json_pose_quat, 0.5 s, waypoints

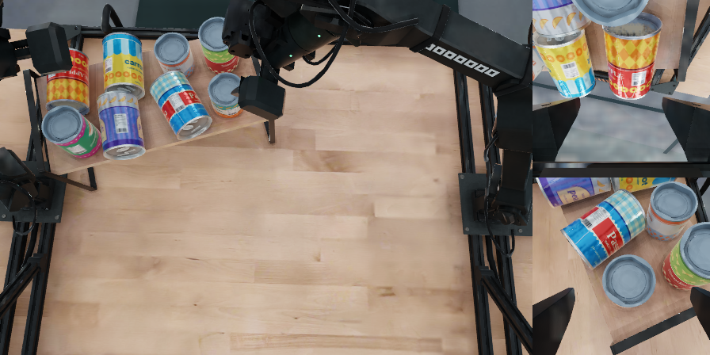R 155 34 284, 6 59 -80, 99 -11 0, 78. L 159 350 271, 42 -12 -90, -12 98 -19, 79. Camera -154 -8 846, 24 0 -97, 3 -100 0
{"right": {"position": [0.155, 0.034, 0.284], "rotation": [0.209, -0.708, -0.634, -0.233], "gripper": 0.078}, "left": {"position": [0.159, 0.350, 0.271], "rotation": [0.208, -0.078, 0.972, -0.079], "gripper": 0.079}}

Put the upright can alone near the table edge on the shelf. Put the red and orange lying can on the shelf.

{"done": true}
